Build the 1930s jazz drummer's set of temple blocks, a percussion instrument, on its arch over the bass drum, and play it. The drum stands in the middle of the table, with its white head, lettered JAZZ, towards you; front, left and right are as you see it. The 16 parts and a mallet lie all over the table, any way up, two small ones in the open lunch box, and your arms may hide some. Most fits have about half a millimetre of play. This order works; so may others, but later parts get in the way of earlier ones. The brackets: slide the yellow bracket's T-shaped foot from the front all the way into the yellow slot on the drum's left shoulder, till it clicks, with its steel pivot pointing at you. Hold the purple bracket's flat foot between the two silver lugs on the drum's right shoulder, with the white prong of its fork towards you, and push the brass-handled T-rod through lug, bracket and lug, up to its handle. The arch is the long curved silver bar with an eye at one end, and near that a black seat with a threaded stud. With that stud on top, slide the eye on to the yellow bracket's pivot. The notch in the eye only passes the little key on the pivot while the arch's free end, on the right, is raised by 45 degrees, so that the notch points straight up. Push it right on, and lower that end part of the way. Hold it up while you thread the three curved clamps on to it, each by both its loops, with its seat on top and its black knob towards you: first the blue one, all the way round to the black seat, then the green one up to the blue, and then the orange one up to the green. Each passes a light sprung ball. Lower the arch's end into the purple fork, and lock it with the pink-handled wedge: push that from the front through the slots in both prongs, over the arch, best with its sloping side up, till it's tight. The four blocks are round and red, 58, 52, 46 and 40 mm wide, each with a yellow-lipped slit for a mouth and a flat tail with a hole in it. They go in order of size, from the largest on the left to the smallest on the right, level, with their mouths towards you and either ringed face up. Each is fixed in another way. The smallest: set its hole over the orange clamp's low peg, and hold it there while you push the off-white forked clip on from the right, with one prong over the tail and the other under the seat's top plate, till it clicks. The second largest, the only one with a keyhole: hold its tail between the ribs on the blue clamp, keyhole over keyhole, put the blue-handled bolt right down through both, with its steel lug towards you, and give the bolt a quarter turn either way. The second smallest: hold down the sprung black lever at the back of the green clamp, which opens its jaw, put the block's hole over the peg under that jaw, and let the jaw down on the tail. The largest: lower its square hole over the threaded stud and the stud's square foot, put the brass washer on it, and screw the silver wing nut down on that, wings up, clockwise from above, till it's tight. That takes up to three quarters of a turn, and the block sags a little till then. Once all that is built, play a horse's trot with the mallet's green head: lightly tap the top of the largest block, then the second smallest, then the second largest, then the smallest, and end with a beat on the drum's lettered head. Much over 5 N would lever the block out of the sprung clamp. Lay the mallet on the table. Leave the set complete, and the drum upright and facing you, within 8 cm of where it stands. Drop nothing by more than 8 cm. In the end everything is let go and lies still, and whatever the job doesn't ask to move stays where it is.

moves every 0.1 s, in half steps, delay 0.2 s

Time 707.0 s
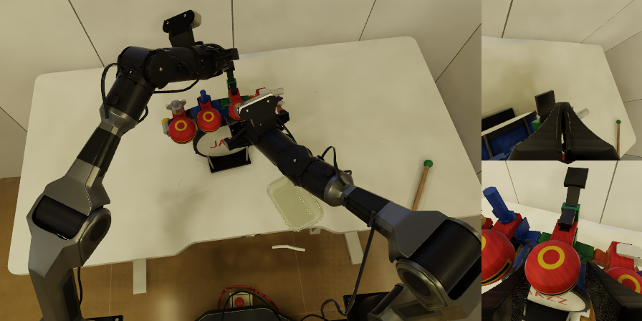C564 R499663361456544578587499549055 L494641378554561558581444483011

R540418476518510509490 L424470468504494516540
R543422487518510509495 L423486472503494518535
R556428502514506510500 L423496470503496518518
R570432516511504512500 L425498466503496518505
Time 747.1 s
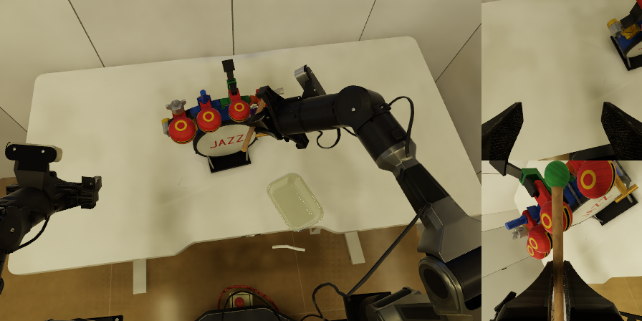C564 R505648346433569528560572466009 L423652316504579562600499494080

R505498489
R505500491
R505500491
R502500492
R502498492
R502498492
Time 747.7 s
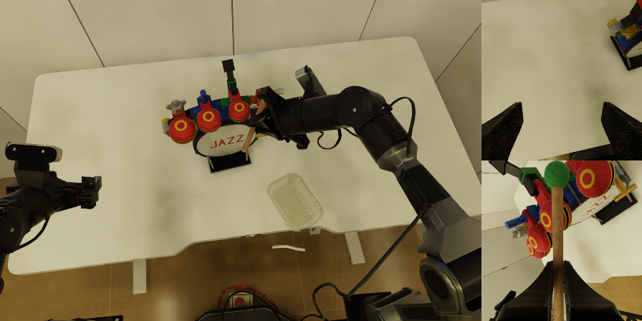C564 R505648346433569527560572466009 L423652316504579562600499494080

R502500492
R502500492
R502500494
R502498494
R502498494
R502498494
R502498494
R502498494
R504500495
R503500497
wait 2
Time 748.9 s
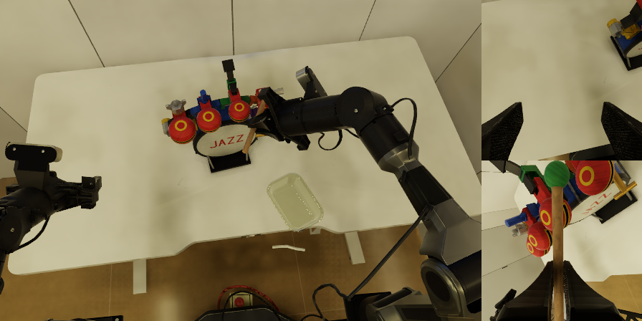C564 R506648345432569527560572466009 L423652316504579562600499494080

hold
R500506500
R500512500
R500514500
R501516502
R500514506
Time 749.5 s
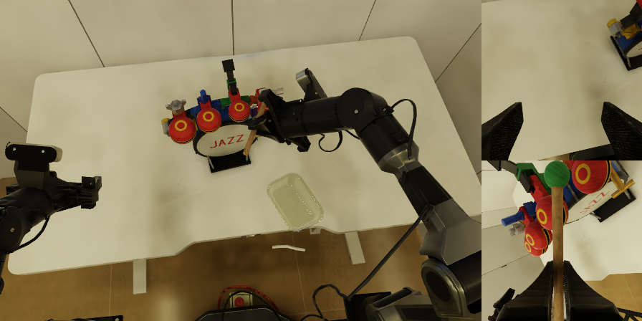C564 R506650344432569525561572466009 L423652316504579562600499494080

R500512508
R502512509
R502514507
R500512506
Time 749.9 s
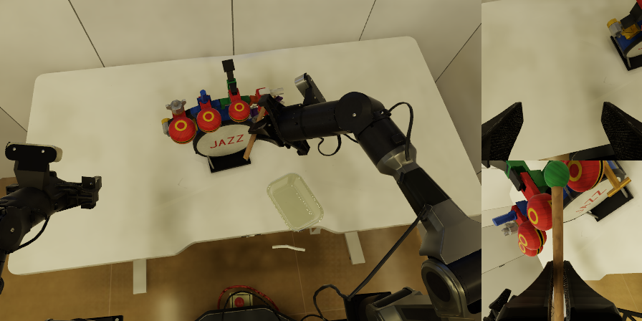C564 R506652344432569525561572466009 L423652316504579562600499494080

R500512508
R500512508
R500512506
R500516506
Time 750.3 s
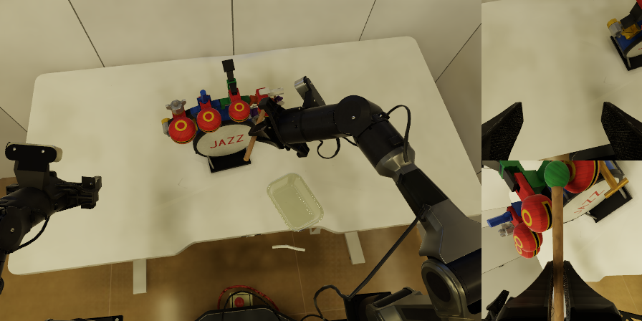C564 R506654344432569526560572467009 L423652316504579562600499494080

R500522506
R500522506
R502526507
R500500500500500500492
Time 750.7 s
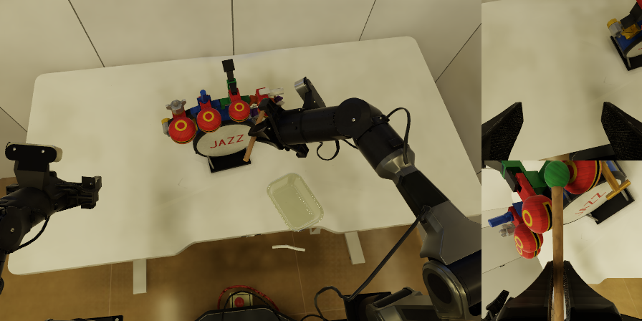C564 R506654344431567527560574468009 L423652316504579562600499494080

hold
hold
hold
R500490500
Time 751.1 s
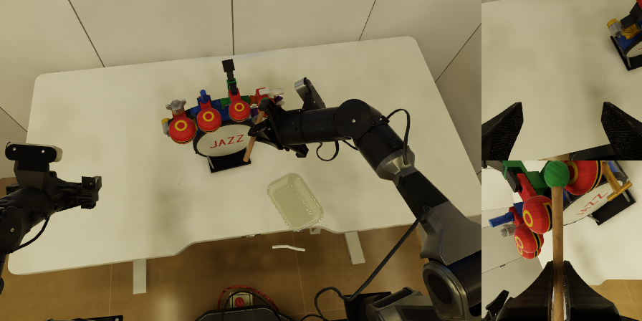C564 R506654344431567527560574469009 L423652316504579562600499494080

R500474500
R499464502
R501460504
R501472504
R501484504
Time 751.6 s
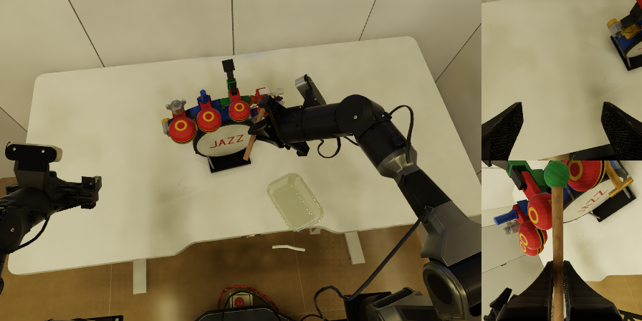C564 R506650344431568526560573467009 L423652316504579562600499494080

R501492504
R500492506
R500492506
R500492506
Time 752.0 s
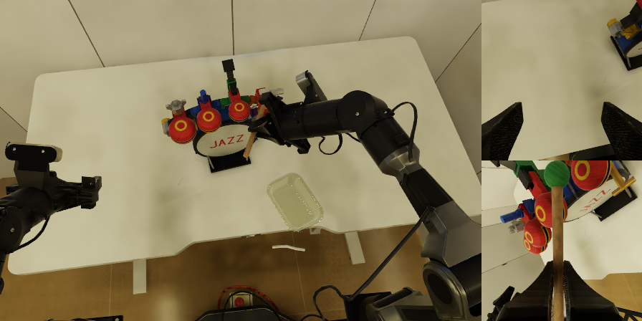C564 R506649343431568526560573467009 L423652316504579562600499494080

R500494506
R500494506
R500494506
R500494506
R500494506
R501496504
R499498504
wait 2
R486486498
R473474494
R449464488500504500492
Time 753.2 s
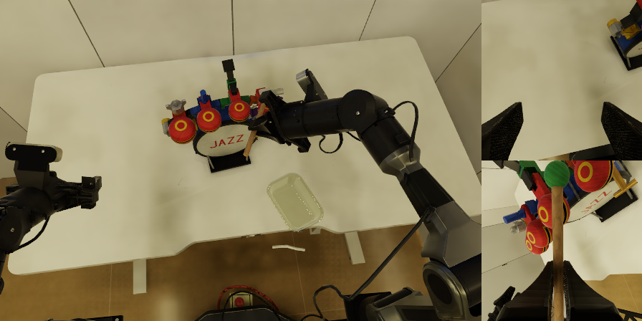C564 R506648344431568527560573468009 L423652316504579562600499494080

R433462481
R440474483
R435488486496502499492
R426500483
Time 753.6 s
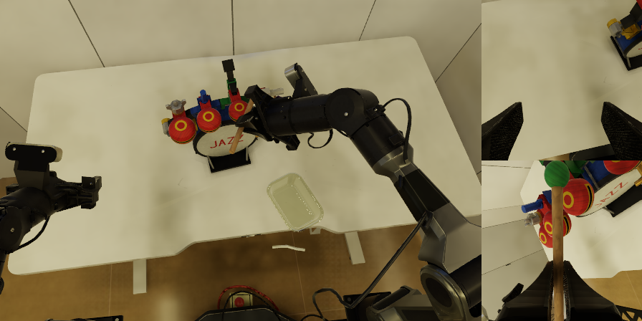C564 R497641341432567528560574468009 L423652316504579562600499494080

R431504486
R425504485
R421504484499502502492
R429504488
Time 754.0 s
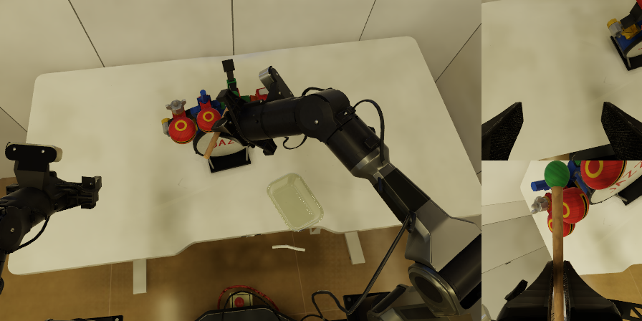C564 R486640338432569526560572466009 L423652316504579562600499494080

R423504484
R425504485
R430504484
R439510487
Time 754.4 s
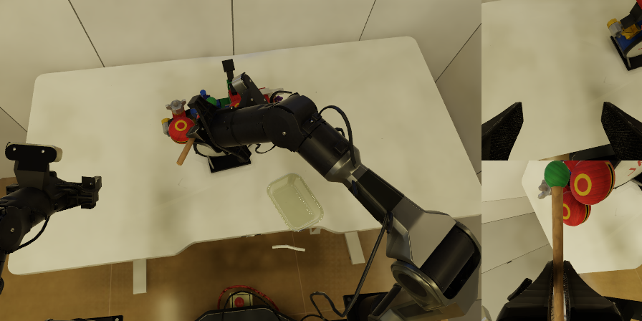C564 R474640334432569526560572465009 L423652316504579562600499494080

R450514492
R458516494
R464514496
R468510495
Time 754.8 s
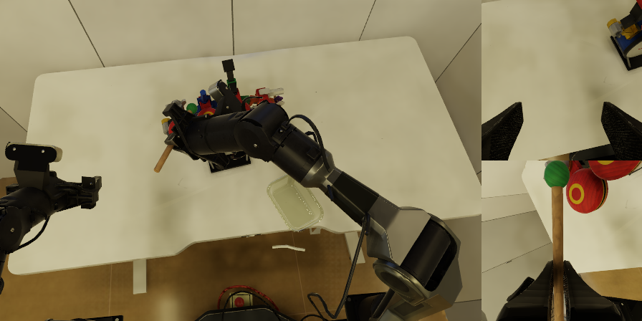C564 R466642332433569527560572465009 L423652316504579562600499494080

R478506498
R480508498
R480508498
R476510497
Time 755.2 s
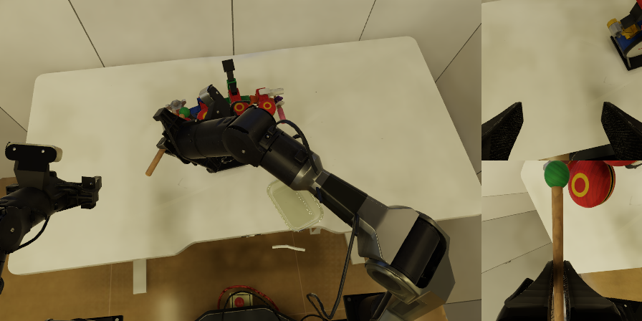C564 R464643331433569527560572465009 L423652316504579562600499494080

R476512497
R480510496
R486506498
R488504499
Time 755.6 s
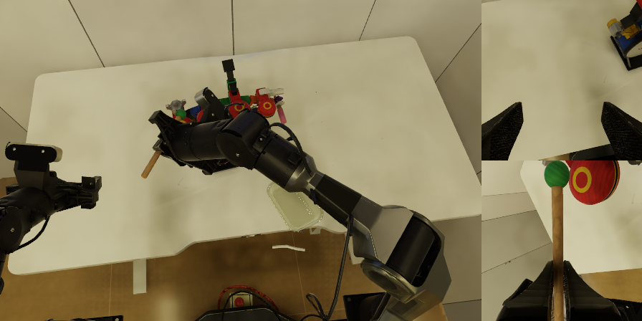C564 R461645331433569527560572465009 L423652316504579562600499494080

R489504501
R489504501
R492504500
R492502500
R492502500
R492504500
R492504500
R492502500
R492504500
R492504500
R492504500
R492504500
R492504500
R492502500
R494504500
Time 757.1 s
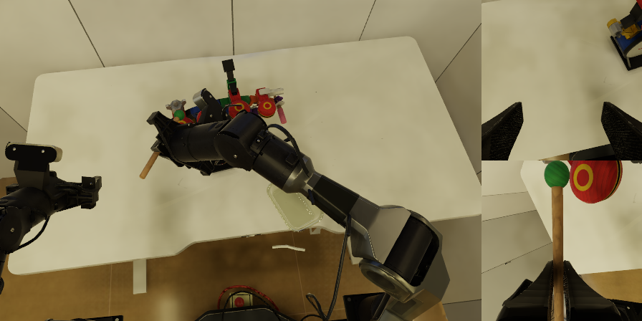C564 R461645331433569527560572465009 L423652316504579562600499494080

R496504501
R496502499
R496504499
R496502499
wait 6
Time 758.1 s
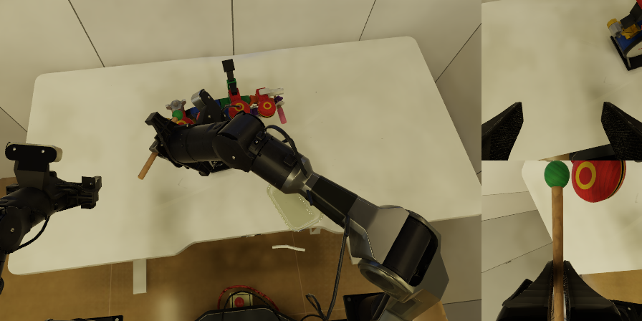C564 R460645331433569527560572466009 L423652316504579562600499494080

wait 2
R499506502
R499512502
R500516500
R502522501
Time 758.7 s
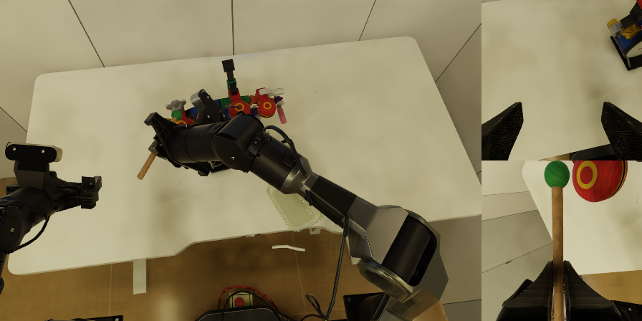C564 R459645331432568528559573466009 L423652316504579562600499494080

R502526499
R501524498
R502522499
R502522499
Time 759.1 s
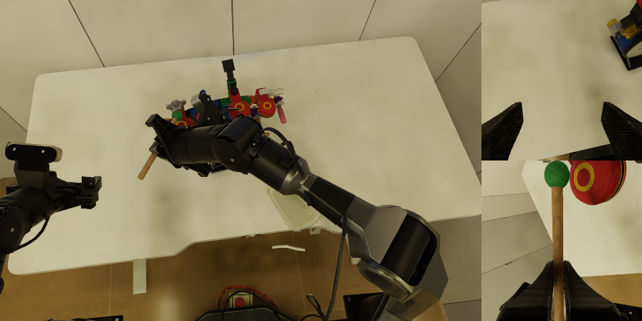C564 R459648332433568529559573466009 L423652316504579562600499494080

R501522496
R501522496
R501522496
R503518497
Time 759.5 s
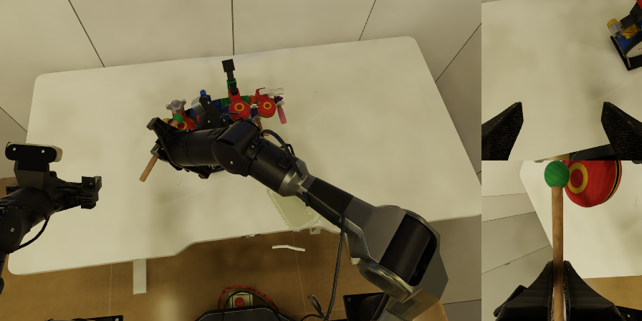C564 R459650332433568529559573466009 L423652316504579562600499494080

R503520497
R503522497
R503518497
R504524495
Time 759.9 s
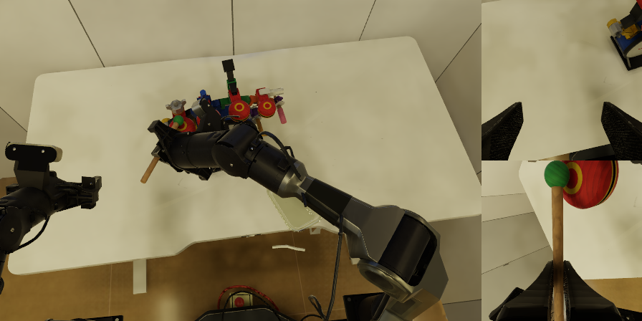C564 R459652332432567529559574467009 L423652316504579562600499494080

R506530493
R507530492494500498492
R507534490492500498492
R507540490493500496492
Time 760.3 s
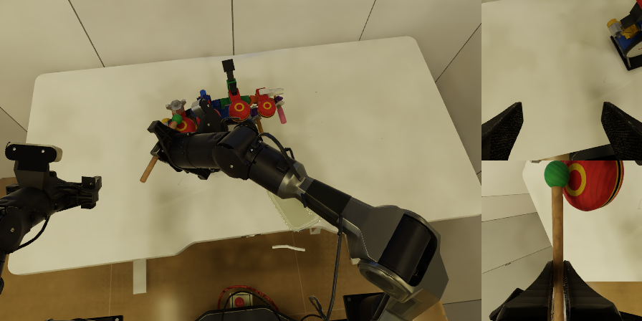C564 R459652333431566530558575469009 L423652316504579562600499494080

R507540490492498493492
R509544490490500493492
R509550490490500493492
R508550488488500492492
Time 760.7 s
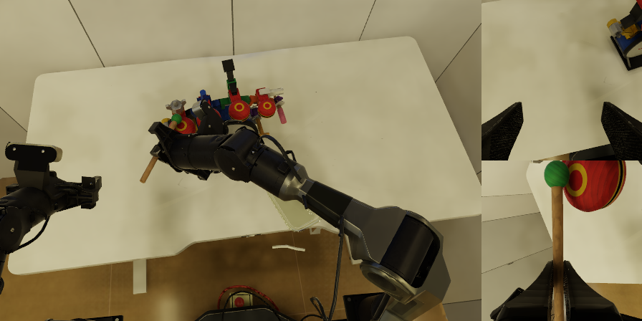C564 R458652333430564531557577470009 L423652316504579562600499494080

R500500500500500500492
hold
R501506498
R501506498
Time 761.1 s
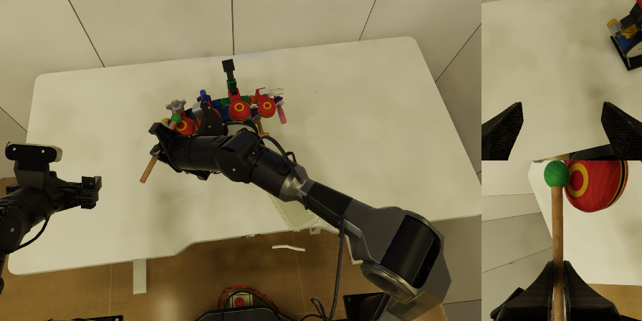C564 R458652333429563532555578470009 L423652316504579562600499494080

R504490499
R506474500
R524456503
R540444507
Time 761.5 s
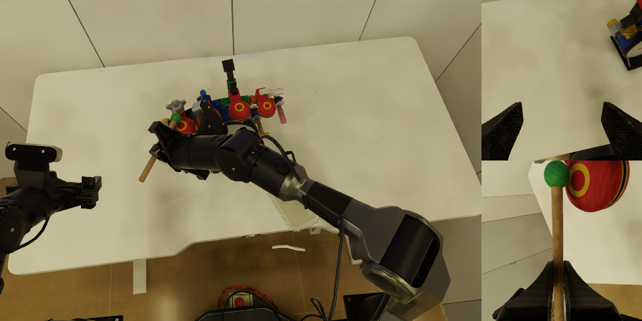C564 R458651333429563532555578470009 L423652316504579562600499494080

R566458515
R586470521
R580482517
R579498514
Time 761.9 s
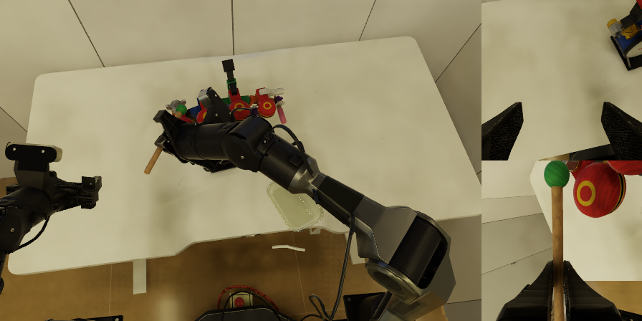C564 R465644336430563532556577470009 L423652316504579562600499494080

R576502511
R572502510
R555500503
R546500501
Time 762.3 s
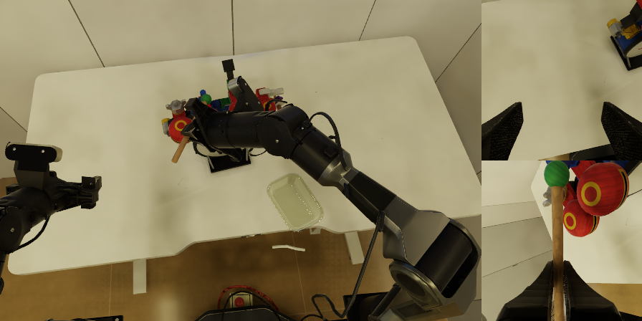C564 R477644340430563532556577469009 L423652316504579562600499494080

R540502499
R538502498
R532500497
R528500496
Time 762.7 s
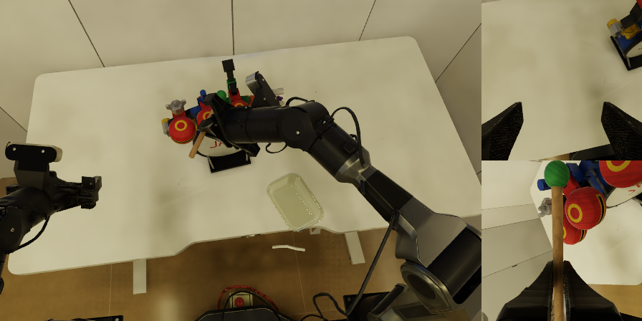C564 R483644341430563532556577470009 L423652316504579562600499494080

R526500495
R524500495
R525500493
R521500492
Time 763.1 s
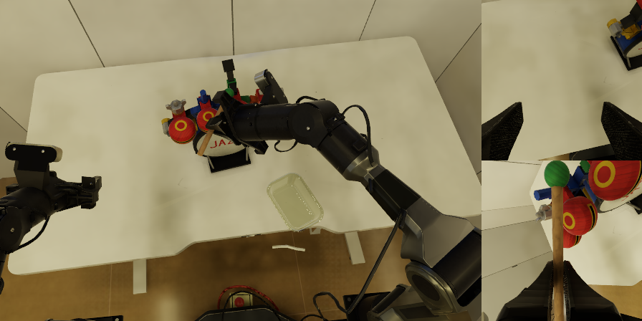C564 R486644342430563532556577470009 L423652316504579562600499494080

R517500492
R511500491
R509500490
R509500490
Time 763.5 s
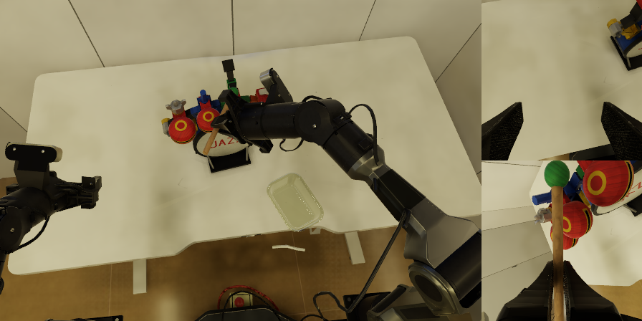C564 R488644343429563532556577470009 L423652316504579562600499494080

R507500490
R507500490
R507500490
R507500490
R509500490
R507500492
R504500495
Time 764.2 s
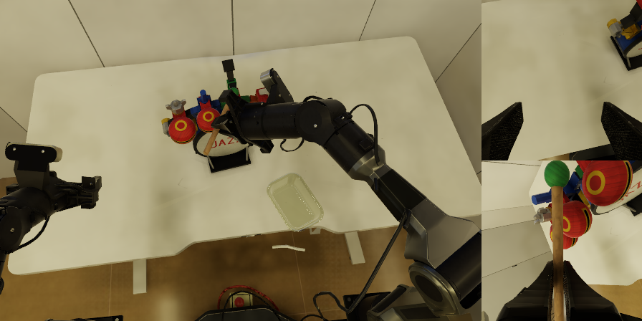C564 R488644342429563531556577469009 L423652316504579562600499494080

R504500495
R503500497
R503500497
R503500497
R503500497
R503500497
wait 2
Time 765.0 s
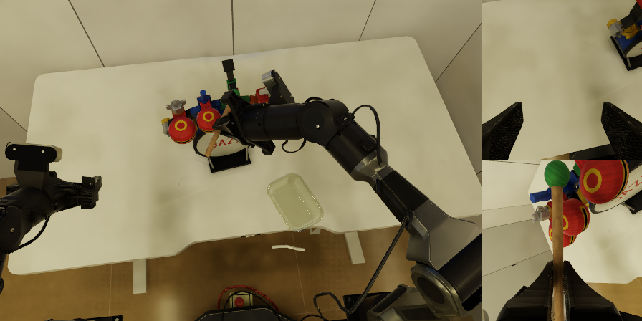C564 R489644342429564531556577469009 L423652316504579562600499494080

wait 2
R502504499
R506510495497500497492
R506512495495500496492
R506512495493500494492
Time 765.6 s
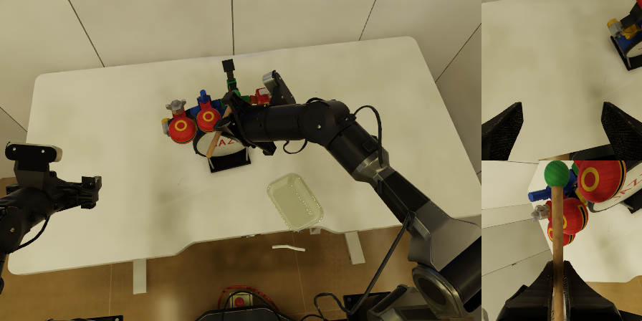C564 R489644341429564530556577469009 L423652316504579562600499494080

R508516494493500494492
R507514496493500494492
R504516499495502494492
R504518501
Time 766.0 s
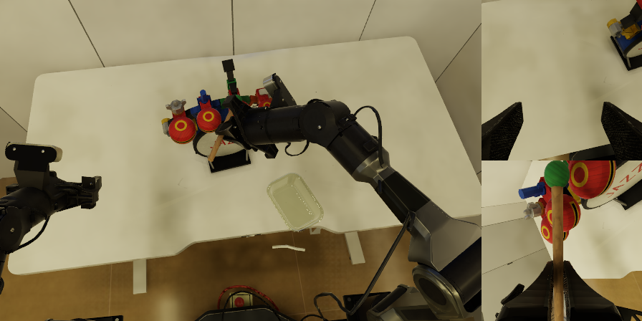C564 R490646340430566527558574467009 L423652316504579562600499494080

R501520502
R501520502
R499518504
R498520506
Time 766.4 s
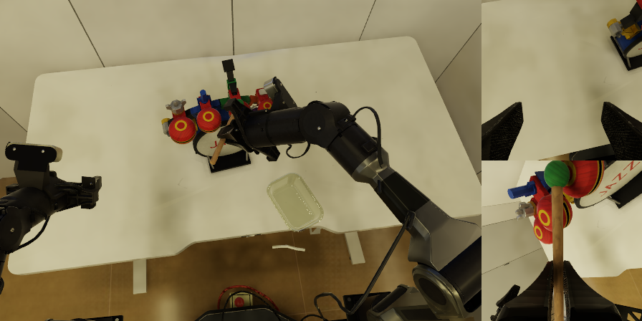C564 R491648339432568527560573466009 L423652316504579562600499494080

R500500500500500500492
hold
hold
hold
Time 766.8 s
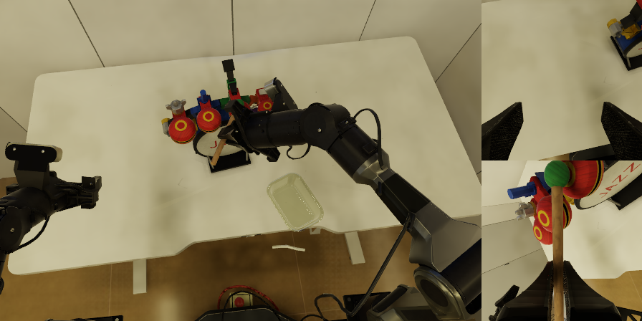C564 R491648339431567527559574467009 L423652316504579562600499494080

R498486499
R496470499
R473462492
R453466489
R446478486
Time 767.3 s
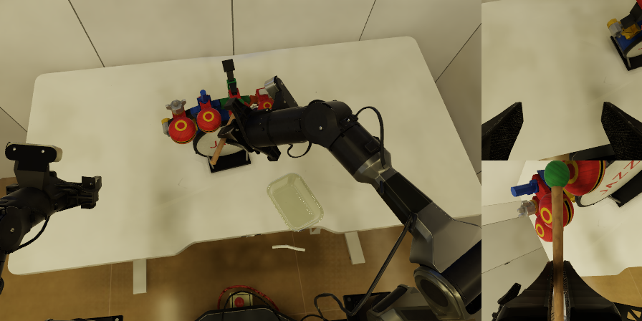C564 R491644339431568527559573466009 L423652316504579562600499494080

R448494487
R455502491
R460504495
R465502498
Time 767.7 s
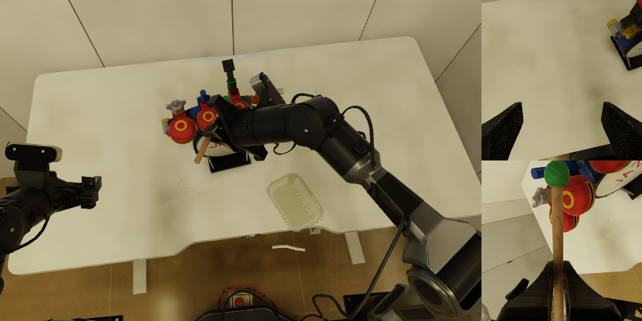C564 R483641336432568526560573466009 L423652316504579562600499494080

R468498501
R472498502
R472498502
R474498503
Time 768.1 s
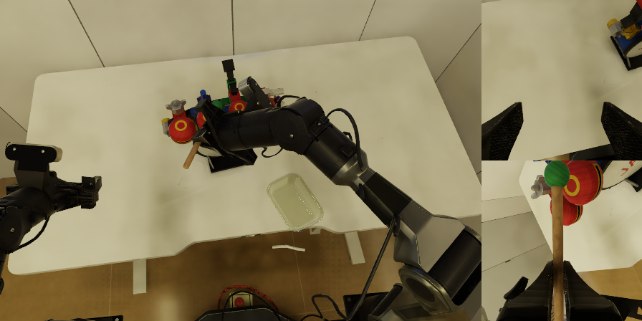C564 R479642334432569525560572465009 L423652316504579562600499494080

R472498502
R477498506
R483498508
R487496509505502504492
